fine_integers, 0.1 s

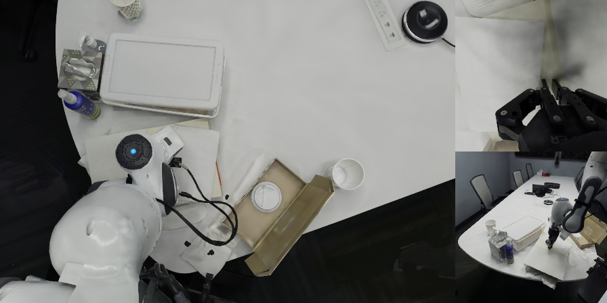R 491 115 54, 1 5 -100, -18 98 5, 15. Camera 464 -94 1011, 11 3 -99, 26 -96 0
49061,11514,5381,-2757,31186,734,1541

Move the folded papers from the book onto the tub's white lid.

48206,9264,5184,-3669,31301,724,1620
